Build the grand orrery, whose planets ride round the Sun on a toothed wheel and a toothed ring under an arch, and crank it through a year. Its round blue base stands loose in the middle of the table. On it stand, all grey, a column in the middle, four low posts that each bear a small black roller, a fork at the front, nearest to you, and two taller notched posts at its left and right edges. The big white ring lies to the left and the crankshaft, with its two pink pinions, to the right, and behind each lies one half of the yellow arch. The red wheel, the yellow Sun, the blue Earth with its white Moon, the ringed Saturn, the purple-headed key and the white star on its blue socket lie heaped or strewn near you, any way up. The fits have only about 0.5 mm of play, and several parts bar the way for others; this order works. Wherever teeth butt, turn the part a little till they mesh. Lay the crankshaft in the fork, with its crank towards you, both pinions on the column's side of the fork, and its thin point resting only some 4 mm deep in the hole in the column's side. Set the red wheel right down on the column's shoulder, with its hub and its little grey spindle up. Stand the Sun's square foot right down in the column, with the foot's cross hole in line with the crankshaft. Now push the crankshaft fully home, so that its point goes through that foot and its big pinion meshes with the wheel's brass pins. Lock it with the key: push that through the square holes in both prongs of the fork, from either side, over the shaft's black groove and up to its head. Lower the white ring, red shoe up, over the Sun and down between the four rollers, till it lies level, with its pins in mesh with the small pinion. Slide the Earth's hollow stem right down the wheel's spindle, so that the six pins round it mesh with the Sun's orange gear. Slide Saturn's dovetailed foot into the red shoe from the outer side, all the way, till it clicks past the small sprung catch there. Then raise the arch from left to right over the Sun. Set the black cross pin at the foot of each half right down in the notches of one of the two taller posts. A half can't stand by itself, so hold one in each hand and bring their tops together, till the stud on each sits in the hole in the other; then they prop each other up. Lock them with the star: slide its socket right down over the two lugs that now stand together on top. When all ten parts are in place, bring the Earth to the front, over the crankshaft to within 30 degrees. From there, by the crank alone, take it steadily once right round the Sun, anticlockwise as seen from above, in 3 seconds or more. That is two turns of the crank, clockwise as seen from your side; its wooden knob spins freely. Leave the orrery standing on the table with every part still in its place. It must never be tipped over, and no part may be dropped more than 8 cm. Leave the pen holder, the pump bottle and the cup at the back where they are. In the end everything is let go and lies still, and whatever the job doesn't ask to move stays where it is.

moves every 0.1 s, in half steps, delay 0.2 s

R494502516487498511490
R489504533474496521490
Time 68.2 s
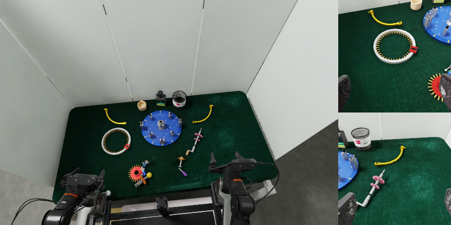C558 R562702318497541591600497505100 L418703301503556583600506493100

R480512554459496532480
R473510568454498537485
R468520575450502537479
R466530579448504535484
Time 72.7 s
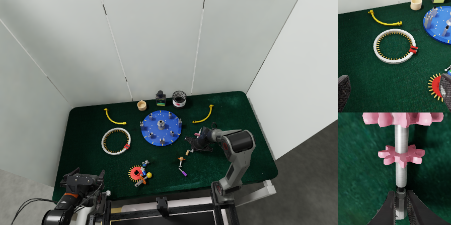C558 R536763348475596510590527466012 L418703301503556583600506493100

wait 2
R500478500
R498458500
R486442503502496500490
R474434503502490502490
R441430504504478504490
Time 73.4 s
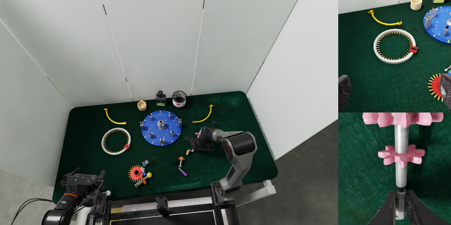C558 R536760348476596510590526466012 L418703301503556583600506493100

R415426501505468507490
R392428499503462506490
R382432498502458504490
R374446497498458502490
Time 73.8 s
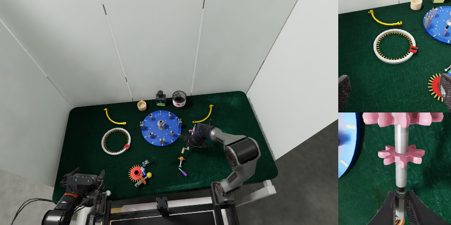C558 R524749347472596507594529480012 L418703301503556583600506493100

R372462493494460497490
R376482491491464493490
R380492492491466491490
R416510495493478493490
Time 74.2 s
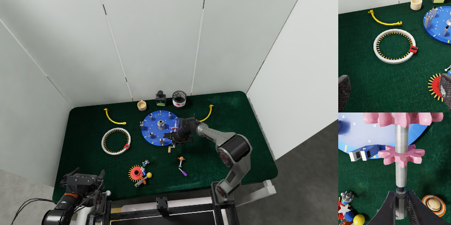C558 R505742347471596500596529500012 L418703301503556583600506493100

R448526497496486496490
R478522500498494498490
R489510505
R491496509
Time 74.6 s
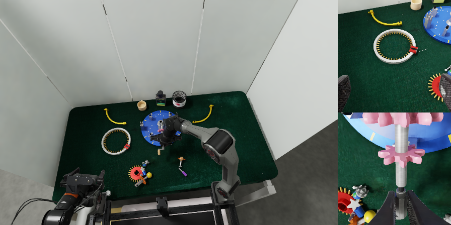C558 R493745345476597491596525511012 L418703301503556583600506493100

R489492509
R491492509
R493494507
R495498506
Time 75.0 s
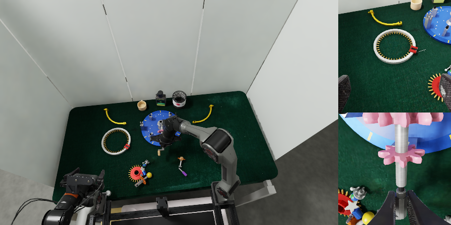C558 R492746345476597491596525511012 L418703301503556583600506493100

R498498504
hold
hold
hold
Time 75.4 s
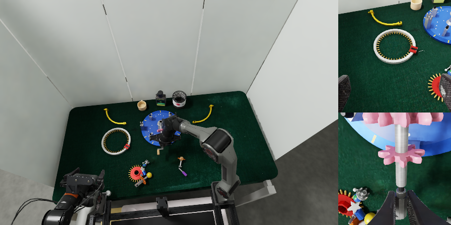C558 R491745346475596492596526512012 L418703301503556583600506493100

R502512500
R502522502500498498490
R504528502
R508530501
R509522495492502497490
R509516487484502496490
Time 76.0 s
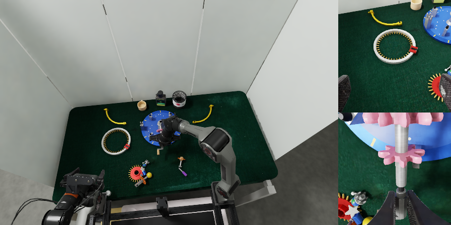C558 R491747347475597492596526514012 L418703301503556583600506493100

R510516485480502498490
R507516489478502498490
R507516493480502498490
R507516495484502498490
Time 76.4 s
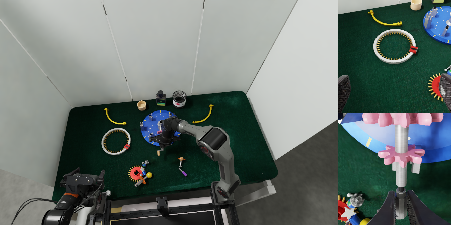C558 R491751346476596488596525513012 L418703301503556583600506493100

R503514494488502499490
R503518494490502499490
R504524496492502499490
R504526496492502499490
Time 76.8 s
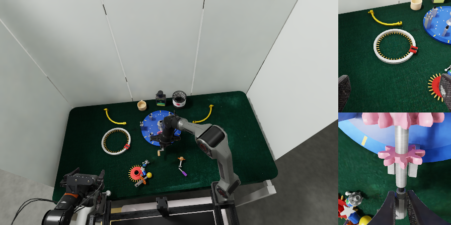C558 R492752346477596482596526512013 L418703301503556583600506493100

R502522496492504497490
R503518494494506497490
R503514494494506499490
R503512494494506499490
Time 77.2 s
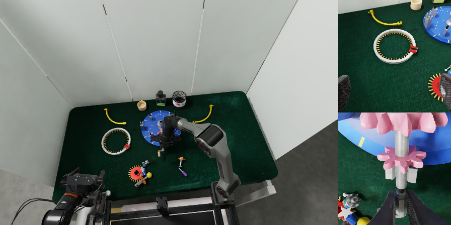C558 R492753346477595481596526513013 L418703301503556583600506493100

R503510494494506499490
R503510494494506497490
R503508494
R505506494
